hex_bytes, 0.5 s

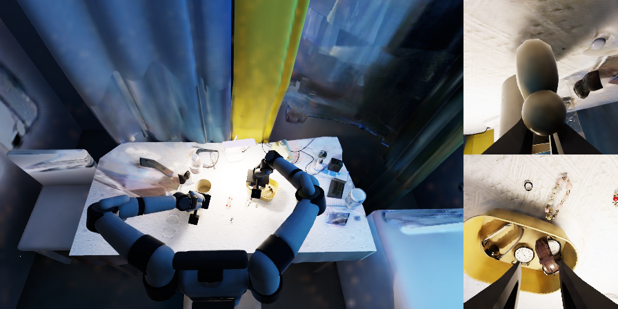R 130 1147 582, 0 100 -1, -99 0 16, 34. L -145 1159 523, -7 86 51, -97 -18 16, 13. Camera 1267, 1 83 55, 100 -1 0

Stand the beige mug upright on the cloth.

8008008008008008009D176B6A38247D68077C1FFF
